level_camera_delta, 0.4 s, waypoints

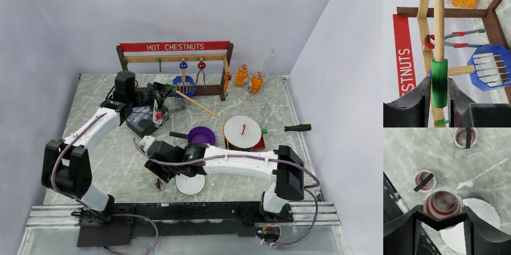R -76 798 308, -49 80 33, 49 -6 87, 39. L -64 682 582, 90 26 36, -18 95 -25, 15. Camera 953, 3 85 52, 100 -3 0

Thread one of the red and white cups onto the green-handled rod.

R560477502503482496487 L511482498506505498485
